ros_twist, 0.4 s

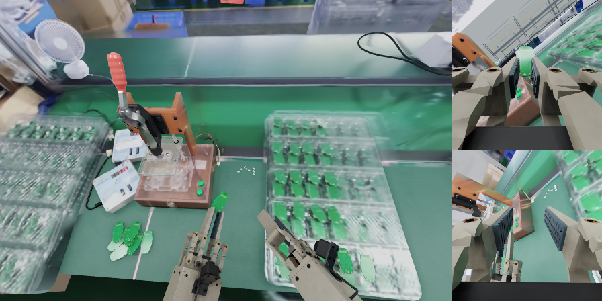R 459 -101 163, 77 45 -46, -8 -64 -76, 38. L 471 11 134, 98 -19 -2, -16 -78 -61, 14. Camera 362 -42 561, 54 8 -84, 6 -100 -5

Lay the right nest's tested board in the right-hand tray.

right_twist: {linear: {x: 0.009, y: 0.044, z: 0.015}, angular: {x: 0.19, y: -0.17, z: -0.10}}
right_gripper: {position: 0.039}
left_twist: {linear: {x: -0.016, y: -0.098, z: 0.013}, angular: {x: 0.51, y: -0.44, z: -0.17}}
left_gripper: {position: 0.000}
